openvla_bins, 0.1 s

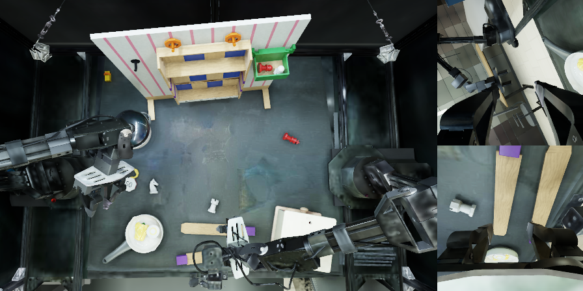R 10 276 751, -50 13 86, 10 99 -9, 49. L -296 157 634, -40 86 31, 36 -17 92, 40. Camera 855, 1 -11 -99

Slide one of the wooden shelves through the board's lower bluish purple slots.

128 128 128 128 128 128 217 134 126 127 125 126 114 174
